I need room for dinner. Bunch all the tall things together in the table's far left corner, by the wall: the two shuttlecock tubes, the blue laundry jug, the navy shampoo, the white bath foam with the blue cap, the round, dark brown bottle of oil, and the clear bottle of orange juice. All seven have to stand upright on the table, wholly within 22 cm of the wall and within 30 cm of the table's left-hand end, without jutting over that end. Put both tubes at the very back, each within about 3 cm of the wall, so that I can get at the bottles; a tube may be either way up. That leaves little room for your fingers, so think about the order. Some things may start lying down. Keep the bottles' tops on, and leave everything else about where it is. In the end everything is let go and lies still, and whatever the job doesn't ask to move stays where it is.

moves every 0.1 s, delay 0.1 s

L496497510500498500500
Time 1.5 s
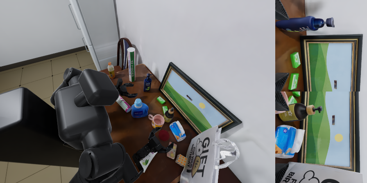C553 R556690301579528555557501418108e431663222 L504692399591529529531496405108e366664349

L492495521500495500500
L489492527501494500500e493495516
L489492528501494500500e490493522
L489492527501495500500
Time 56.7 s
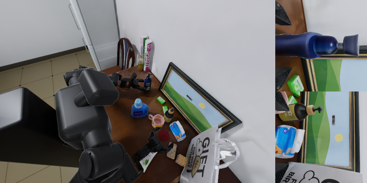C553 R556690301579528555557501418108e431663222 L528713430591537520521500402092e391657410

L511504503500501500482
L505503503501500501460
L502502501500500500460
L500501501500500500460
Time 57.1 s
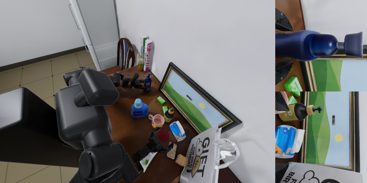C553 R556690301579528555557501418108e431663222 L533714431591537519520500402062e395660410

L500501500500500500460
L500501500500500500460
L499501500500500500460
L499501501500500500460
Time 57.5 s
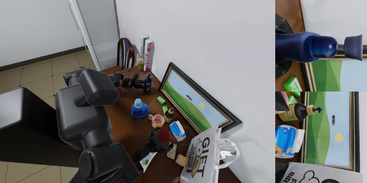C553 R556690301579528555557501418108e431663222 L533714431591537519520500402053e395660410

L500495501
L500489500
L500476500
L502463500
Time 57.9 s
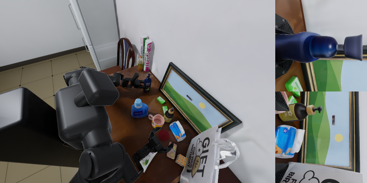C553 R556690301579528555557501418108e431663222 L532714431590538519521500402053e395659410

L504468502
L503483501
L501494500
L502493500e499503497
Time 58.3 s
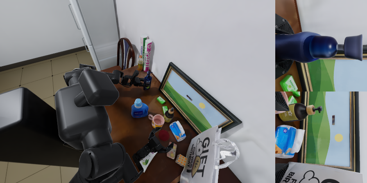C553 R556690301579528555557501418108e431663222 L532707431590538519520500402053e393655413

L503492501e500503497
L503492500
L502494501
L502496501
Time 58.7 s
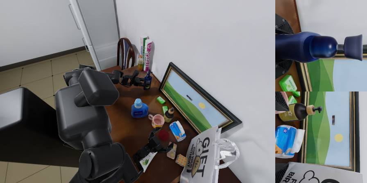C553 R556690301579528555557501418108e431663222 L532706431591538519520500402053e393656412

L501497501
hold
hold
hold
